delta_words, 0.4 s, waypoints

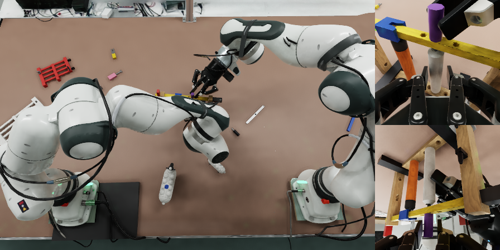R 30 882 469, -64 52 -56, 65 0 -76, 26. L 27 967 456, -26 49 83, 95 -2 31, 34. Camera 1055, 0 94 34, 100 0 0

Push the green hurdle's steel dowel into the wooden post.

R right 32 up 16 away 21 tipaway 1 L right 8 up 16 near 24 tipaway 0 close 1
